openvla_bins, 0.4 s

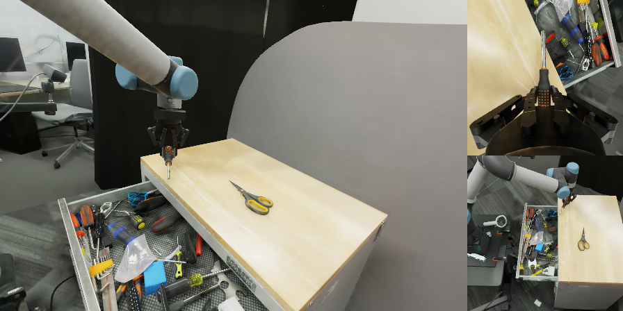R -223 -12 786, -12 93 35, -96 -1 -30, 29. Camera 390, 9 -91 -41

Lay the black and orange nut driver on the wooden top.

141 116 168 117 155 132 0
